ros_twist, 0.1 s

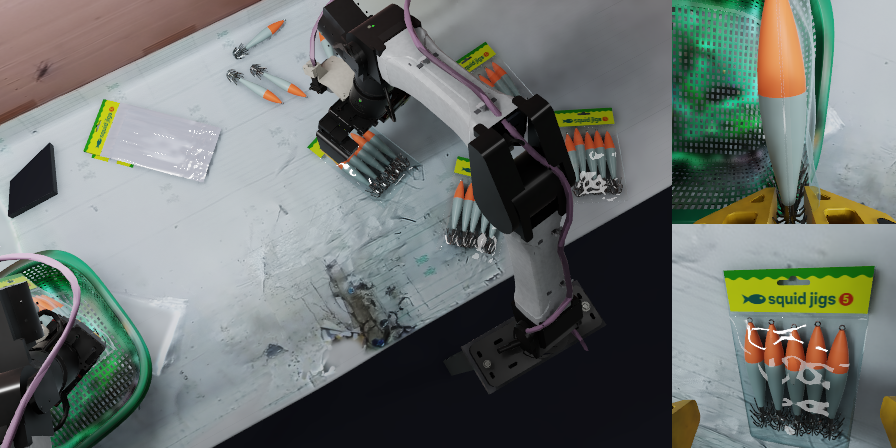R 398 -227 73, -4 17 -98, 34 -92 -18, 94. L 276 251 201, 31 -6 -95, 33 -93 16, 13. Camera 58 3 1059, 22 -12 -97, -49 -87 0

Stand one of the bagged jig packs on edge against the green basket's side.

right_twist: {linear: {x: 0.001, y: 0.004, z: -0.041}, angular: {x: 0.02, y: -0.01, z: 0.03}}
right_gripper: {position: 0.094}
left_twist: {linear: {x: 0.011, y: 0.021, z: -0.111}, angular: {x: 0.06, y: 0.38, z: -0.18}}
left_gripper: {position: 0.000}
